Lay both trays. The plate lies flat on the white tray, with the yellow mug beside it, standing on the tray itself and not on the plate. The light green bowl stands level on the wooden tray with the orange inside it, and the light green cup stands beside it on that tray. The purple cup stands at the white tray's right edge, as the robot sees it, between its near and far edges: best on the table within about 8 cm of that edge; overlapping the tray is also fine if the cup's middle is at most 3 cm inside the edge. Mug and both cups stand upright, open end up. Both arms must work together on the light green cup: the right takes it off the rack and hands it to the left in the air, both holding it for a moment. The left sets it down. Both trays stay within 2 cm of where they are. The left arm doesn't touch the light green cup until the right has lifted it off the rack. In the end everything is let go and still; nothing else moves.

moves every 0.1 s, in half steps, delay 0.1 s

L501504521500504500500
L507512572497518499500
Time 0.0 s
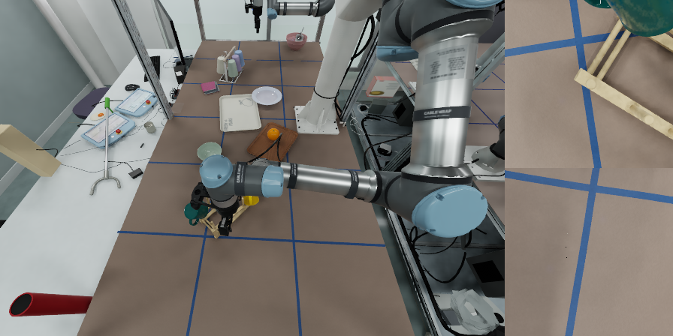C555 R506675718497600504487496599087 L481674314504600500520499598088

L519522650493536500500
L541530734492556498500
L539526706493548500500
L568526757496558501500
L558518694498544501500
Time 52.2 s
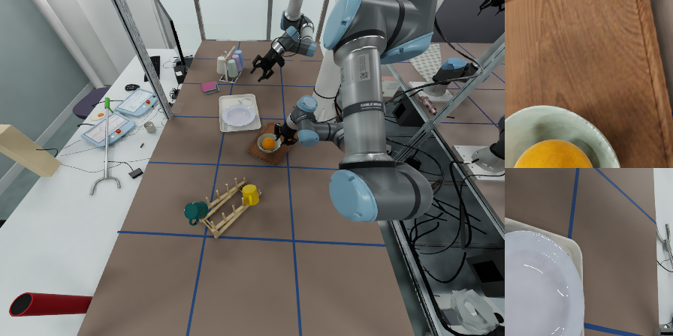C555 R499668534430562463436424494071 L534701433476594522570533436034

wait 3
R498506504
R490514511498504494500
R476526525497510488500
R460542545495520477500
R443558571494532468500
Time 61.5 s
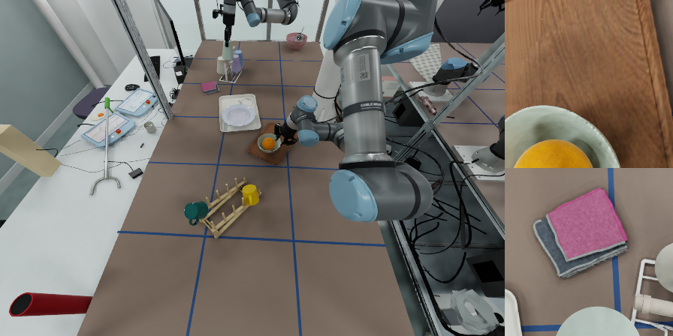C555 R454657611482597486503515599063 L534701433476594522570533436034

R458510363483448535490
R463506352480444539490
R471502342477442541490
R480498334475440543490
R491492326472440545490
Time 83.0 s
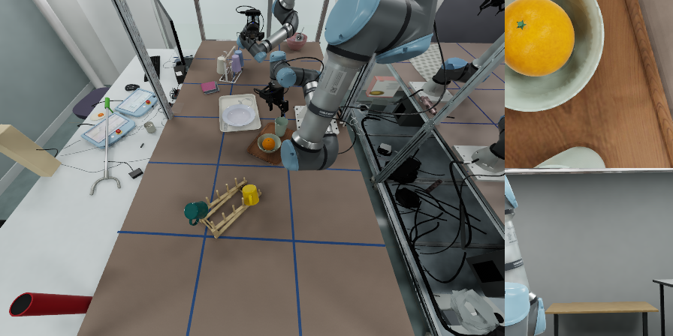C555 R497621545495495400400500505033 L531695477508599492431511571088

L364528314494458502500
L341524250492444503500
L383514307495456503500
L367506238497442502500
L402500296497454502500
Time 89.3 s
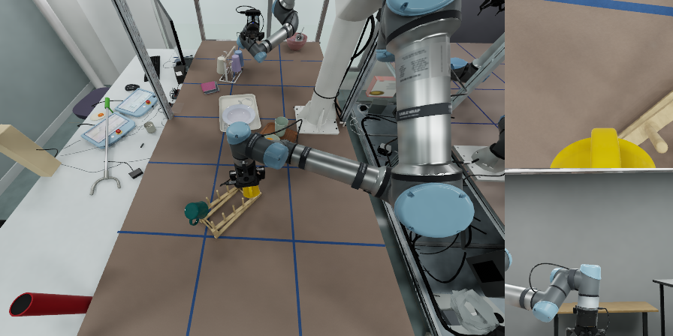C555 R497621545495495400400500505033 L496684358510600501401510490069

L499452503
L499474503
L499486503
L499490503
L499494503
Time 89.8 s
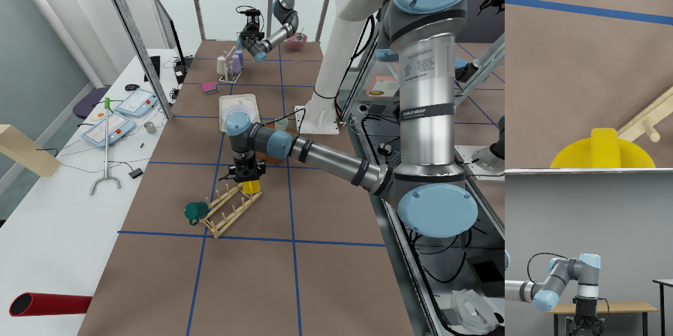C555 R497621545495495400400500505033 L496678358510600501401510490069

L499496503
hold
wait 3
L498502504500504500490
L488502515502512503490
L474504534506524506490
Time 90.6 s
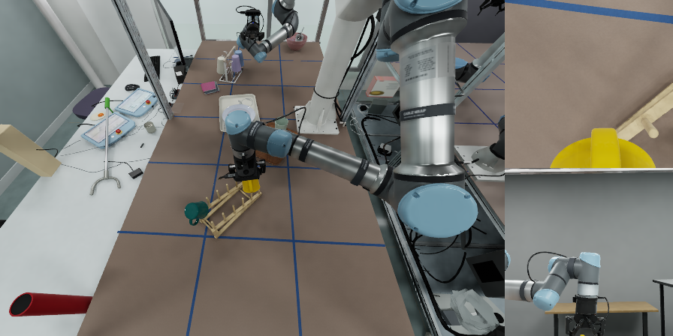C555 R497621545495495400400500505033 L496677359509600501401509490069

L458504556509542511490
L441504582513558516490
L428502609516576521490
L416498639520592527490
L410494666524606532490
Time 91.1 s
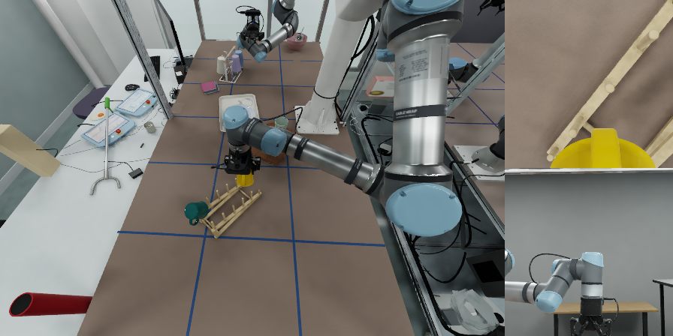C555 R497621545495495400400500505033 L488677370503600506402502518069

L409488693525620538490
L413482717527630545490
L420474739528638551490
L432464757528644558490
L453470703522612545490
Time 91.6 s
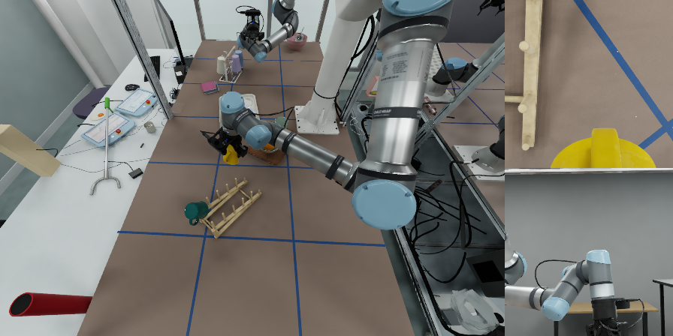C555 R497621545495495400400500505033 L474675402490597523435476572069

L464462712523614550490
L478454722524618556490
L490442748528630565490
L497452700523604554490
L511442710527606559490
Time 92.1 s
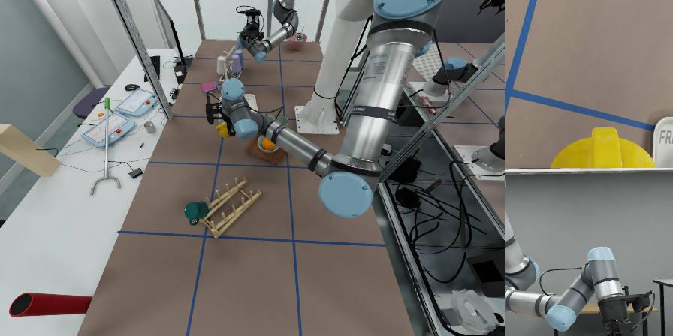C555 R497621545495495400400500505033 L470668436484588544499455590069

L523432714528608565490
L539420731532614575490
L553408738536620581490
L567402734540616586490
L578398721543610587490
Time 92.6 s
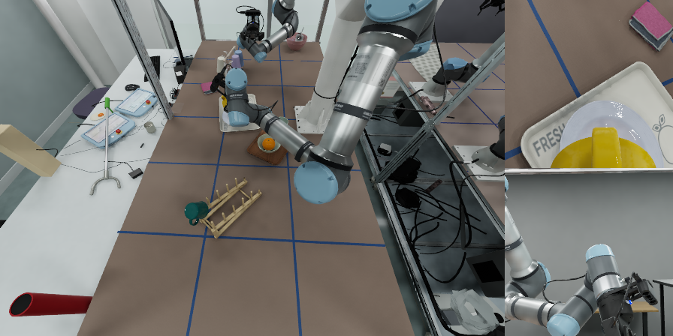C555 R497621545495495400400500505033 L474657469487574566562454564069

L585398700543600584490
L588402679543590580490
L586408654541578574490
L580418629538568566490
L572430606533556557490
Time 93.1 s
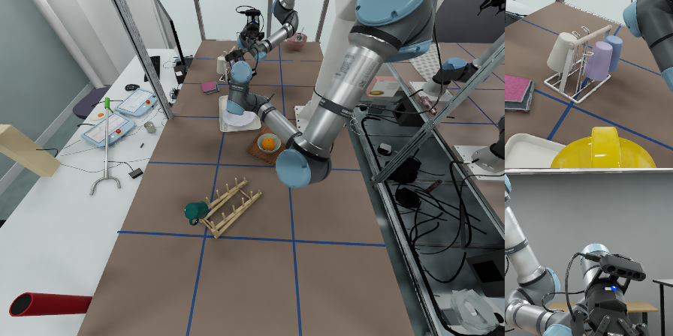C555 R497621545495495400400500505033 L487642497497554584597480516069

L558444581527542545490
L543460558519530533490
L529474536513518520490
L516486521508510512490
L508494512504506507490
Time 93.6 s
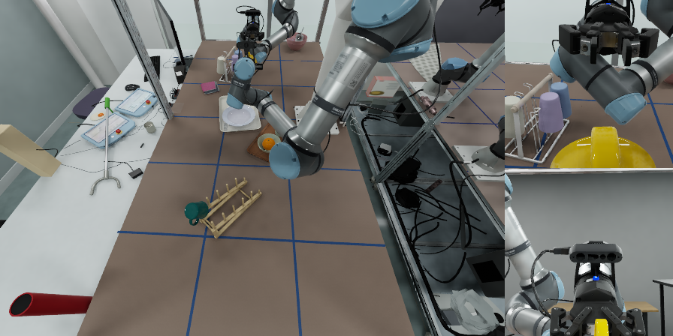C555 R497621545495495400400500505033 L494635506504544590600498496069

L503498505
hold
hold
hold
hold
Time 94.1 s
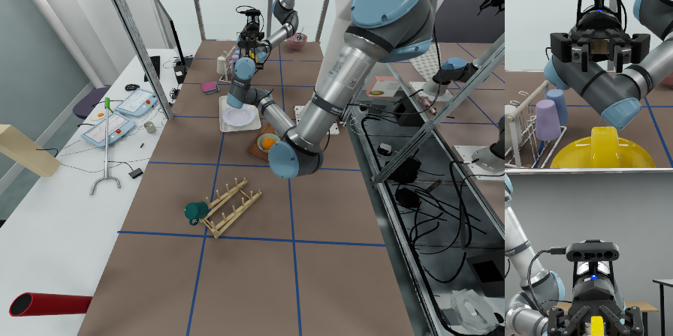C555 R497621545495495400400500505033 L495634507505543590600500495069

R505514468502504499500
R521546400503512498500
R544582337508520497500
R554592323511522498500
R548576358509516499500
R536554405507510500500
R523530447506506501500
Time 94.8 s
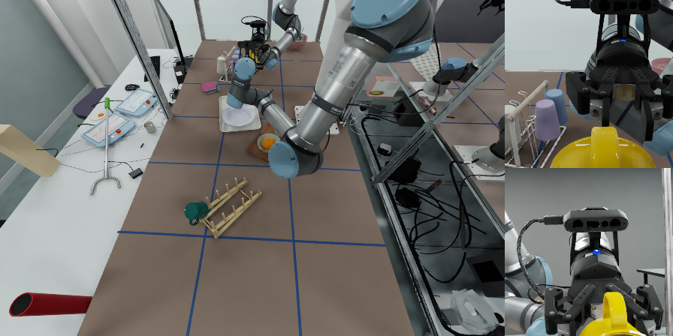C555 R502631524486499401401501514033 L495634507505543590600500495069

R513516472
R506506487
R504502495
R503502498
hold
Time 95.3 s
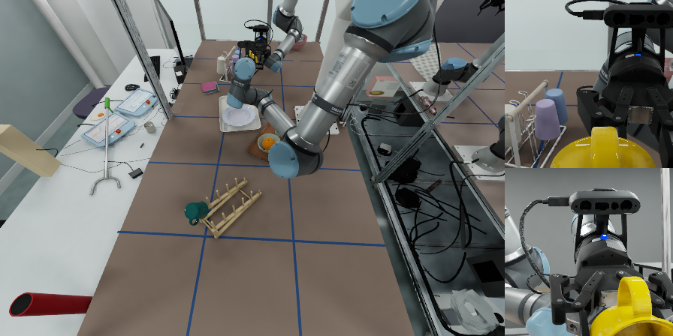C555 R504633521485500401401500515033 L494634507505543590600500495069

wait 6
R496498493
R494498487
R493498478
R492498474
R494500476
R495500474
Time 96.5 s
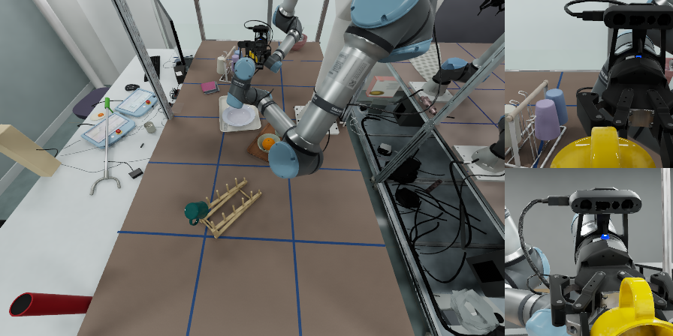C555 R503633519485500401401500515033 L495634507505543590600500495069

R496500476
R496500476
R496500479
R497500481
R498500482
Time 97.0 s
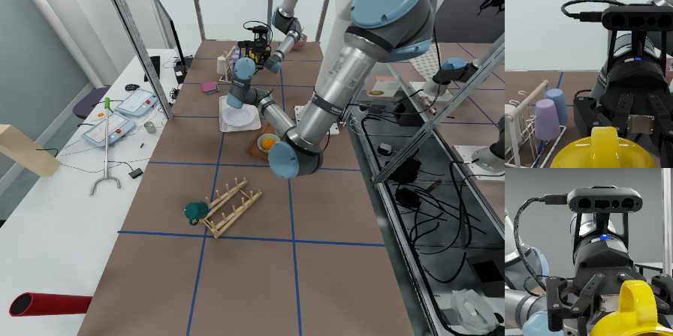C555 R503633516485500401401500515033 L495634507505543590600500495069

R498500482
R499502484
R499502484
R498502487
R500500488
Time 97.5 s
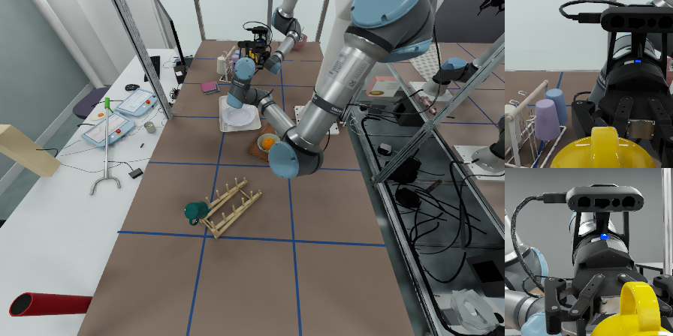C555 R502633514485500401401500515033 L495634507505543590600500495069

R500500488
R500500488
R500500488
R500500488
R500502488
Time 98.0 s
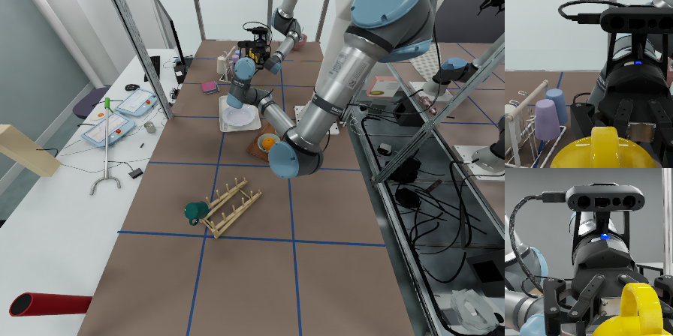C555 R502633513485500401401500515033 L495634507505543590600500495069

R498502487
R498502487
R498500489
R499500491500500500490
R500500493500500500490
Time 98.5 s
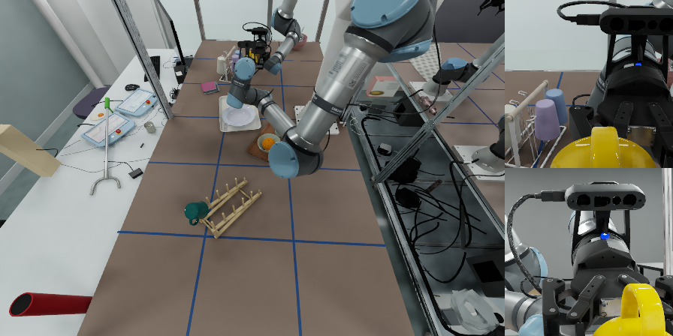C555 R502633512485500401401500515033 L495634507505543590600500495069

R499500496500500500483
R501500497500500500483
R501500497500500500483
R501500497500500500486
R502500499500500500482
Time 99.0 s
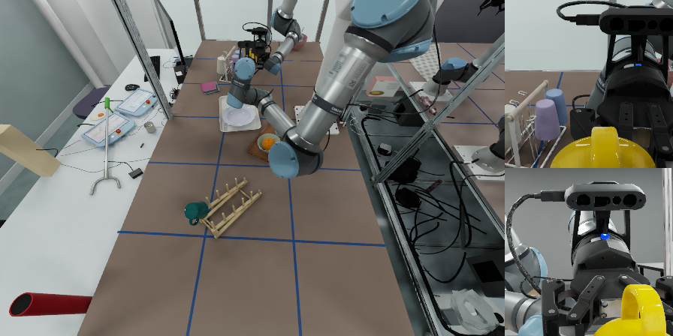C555 R502633511485500401401500515016 L494634507505543590600500495069

R500502500500500500484
R498500501500500500489
R498500501500500500490
R498500501500500500490
R499500503500500500490
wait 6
L503500501500500500520
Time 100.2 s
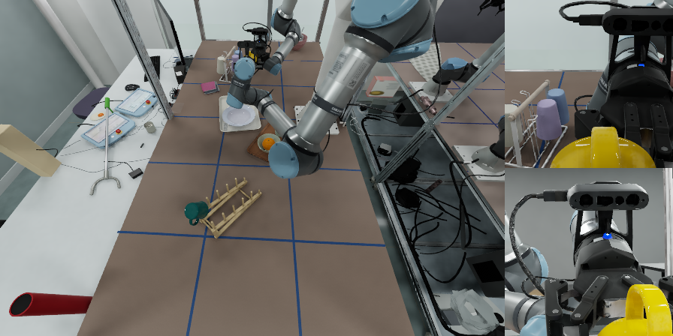C555 R502633511485500401401500515010 L494634507504543590600500495069

L503500501500500500520
L503500501500500500520
L503500501500500500520
L502490484500500500519
L499480469
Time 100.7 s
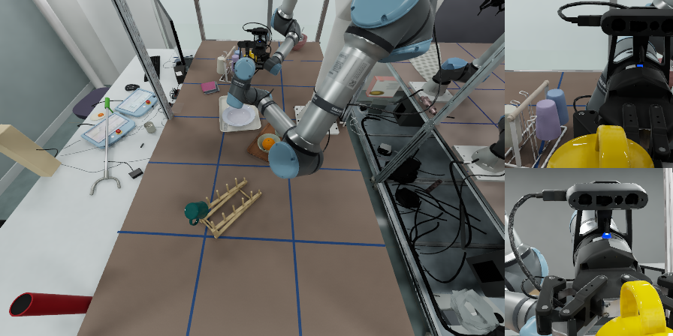C555 R502633511485500401401500515009 L495634507504543590600500495088

L498458439
L495440412
L497424411496500501500
L501414418490500499500
L511404476474500500500
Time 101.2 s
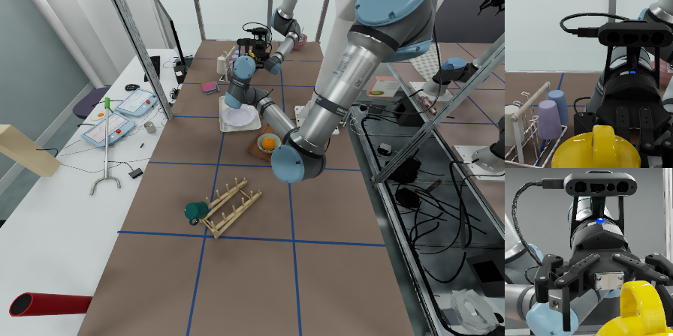C555 R502633512485500401401500515009 L495627497505544590600500495088

L520396530461498502500
L523404561458500501500
L525414575459500503500
L518440557469500501500
L512460537479500501500
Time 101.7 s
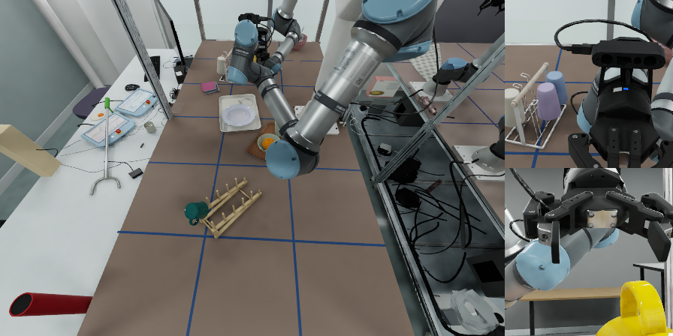C555 R502633512485500401401500515009 L497613503504560580600500495088

L506478520488500500500
L504488509
L501494504
L499496503
hold
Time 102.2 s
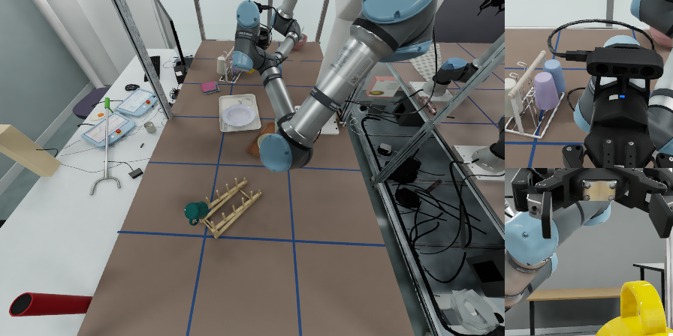C555 R502633512485500401401500515009 L498611505504564577600500495088

hold
hold
hold
hold
hold
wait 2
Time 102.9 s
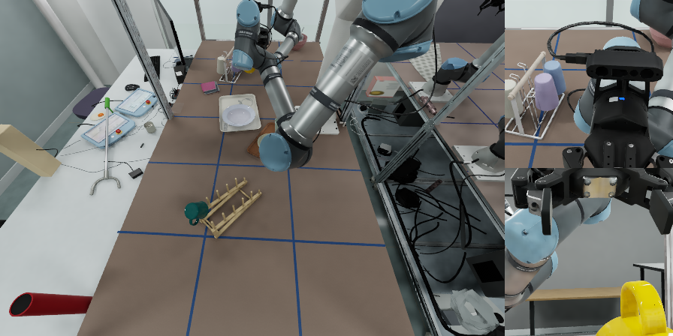C555 R502633512485500401401500515009 L498610505504564577600500495088

hold
R498504497
R491508494503502498491
R482518488508504495491
R474530481515508490491
R460544476523510487491
R450556471528514484491
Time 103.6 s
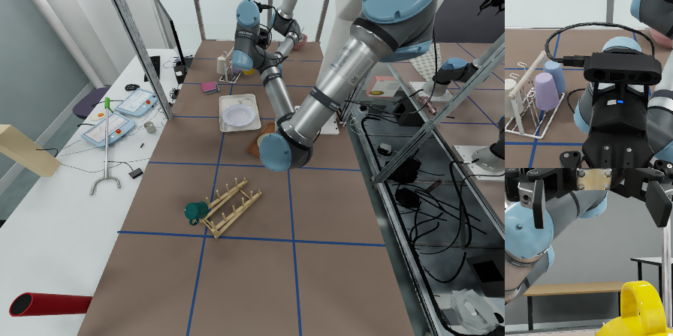C555 R500635510484505401401502517009 L498610505504564577600500495088

R440568470534516483491
R430578469541520478491
R423590474546522475491
R419602479549526473491
R416610488554528469491
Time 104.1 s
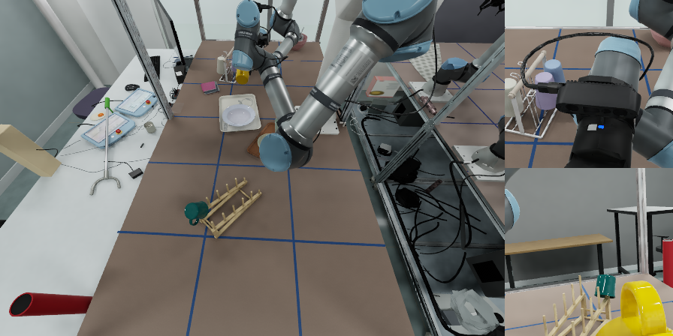C555 R490647505476526406404508527009 L498611505504564577600500495088

R415618498556530468491
R417624512558532464491
R420626524560534463491
R427626538561536462491
R432624554563538461491
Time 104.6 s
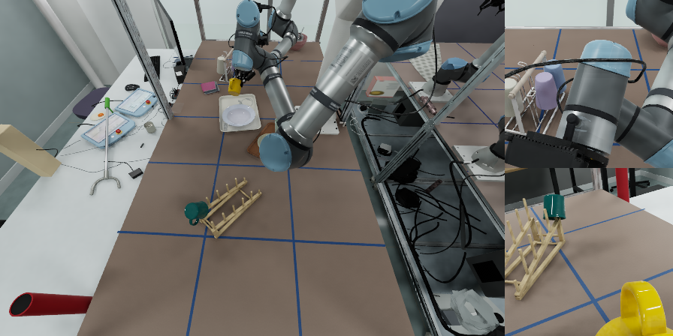C555 R478666505470557424412514545009 L498611505504564577600500495088

R441620567563538461491
R450614581563540461491
R460606593563540461491
R471596602562540464491
R481584610561540465491
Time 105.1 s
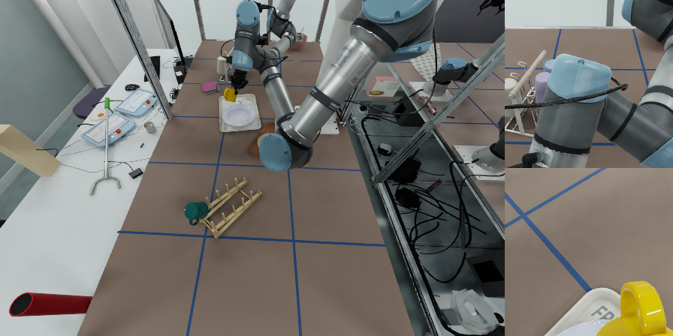C555 R470684516472584453426512566009 L498611505504564577600500495088

R491572614559540466491
R501558614555538467491
R508546614551536469491
R515536610548534471491
R517526603545532473491
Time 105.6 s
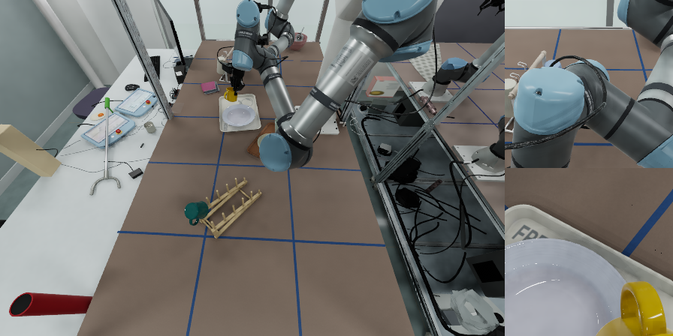C555 R470694533482597485441501581009 L498610505504564577600500495088

R519518595540530476491
R520510585535526480491
R518504572530522483491
R517502558523518487491
R513498542516512492491
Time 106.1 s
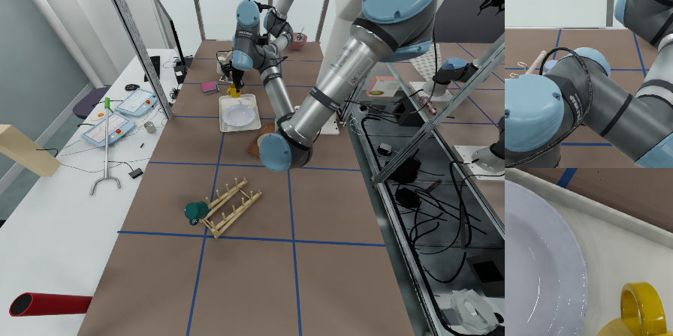C555 R473697545492600506452491588009 L498610505504564577600500495088

R508498526510508493491
R503498515505504497491
R501498509
R499498506
R498498504
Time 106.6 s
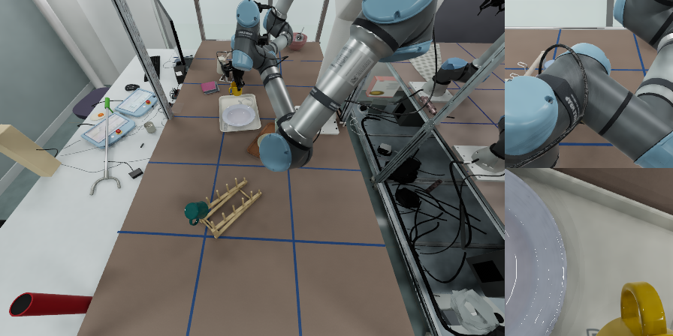C555 R474697548495599510455489589009 L498610505504564577600500495088

R497498502
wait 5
R500508500
R500516500
R500524500
R501532502
R503538501
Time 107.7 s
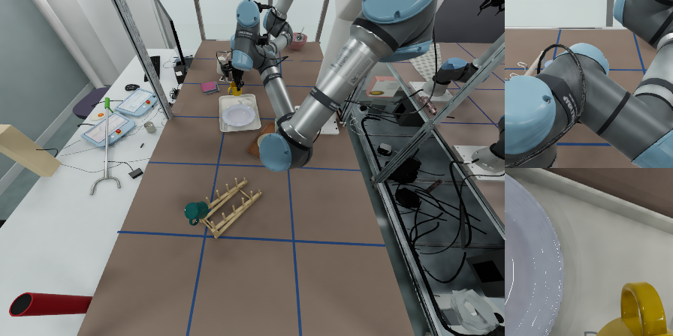C555 R473698549495599510455489589009 L498610505504564577600500495088

R503540501
R503542501
R503542501
R504542502
R504542502
